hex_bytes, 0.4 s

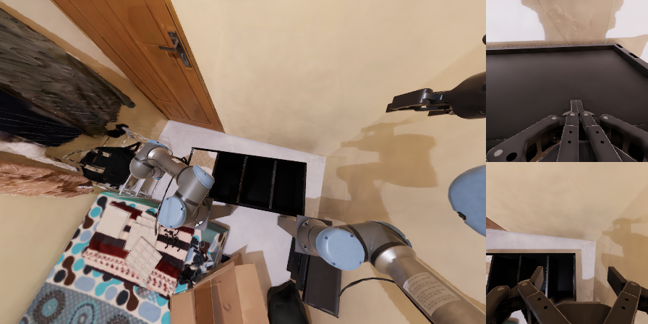R 391 322 238, 8 87 48, 98 1 -18, 88. L -717 1328 455, 41 91 2, 17 -10 98, 1. Camera 1598, -9 94 33, 100 10 0

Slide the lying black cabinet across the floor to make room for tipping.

80080080080080080000082881172B800800800FEB
